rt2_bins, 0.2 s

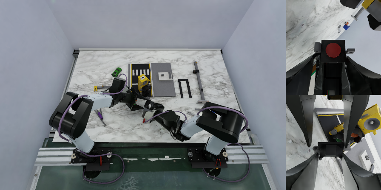R 259 -3 75, 71 68 -18, 56 -39 73, 38. L 269 28 75, 16 -79 -59, 60 -39 70, 56. Camera -108 40 840, 49 -1 -87, -1 -100 0

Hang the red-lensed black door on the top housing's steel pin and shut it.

0 127 128 127 128 128 127 255 125 141 138 128 128 127 87
